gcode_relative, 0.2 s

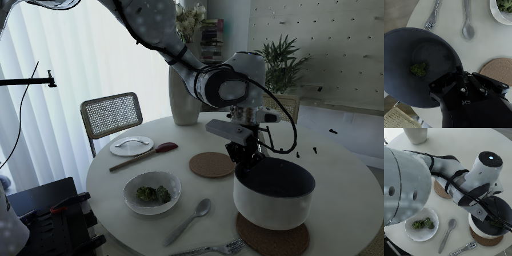R 618 -195 99, -2 -5 -100, -6 100 -5, 6. Camera 173 -576 487, 52 76 -39, 82 -57 -1

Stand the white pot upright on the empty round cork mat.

G91 G1 X-2.1 Y-16.7 Z-6.0 A0.0 B-0.4 C-2.1 S0.0
